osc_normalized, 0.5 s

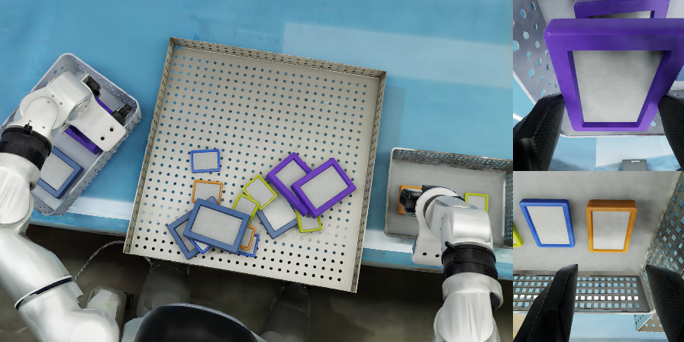R 331 -270 66, 33 4 -94, -15 99 -1, 50. L 329 326 83, 15 27 -95, -89 46 -1, 65. Camera 135 -35 966, 19 5 -98, 25 -97 0

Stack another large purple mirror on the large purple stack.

[0.000, 0.000, 0.000, 0.000, 0.000, 0.000, -0.19, -0.014, 0.026, -0.035, 0.011, -0.001, 0.084, -0.20]
